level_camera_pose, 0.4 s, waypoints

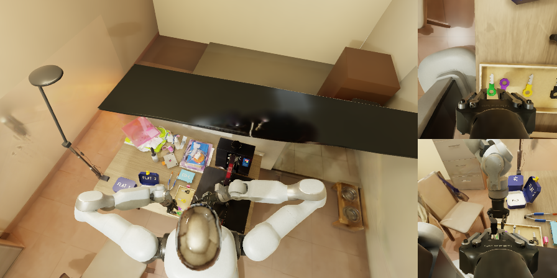R -66 1204 357, -78 62 -5, 6 16 98, 14. L -205 1423 368, 23 97 -9, 26 3 96, 23. Camera 1455, 1 83 56, 100 -1 0
R483801339422562495506516598014 L449856342523597491526503596023

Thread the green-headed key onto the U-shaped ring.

R483801339422562495506516598000 L449859342522597492526502596023
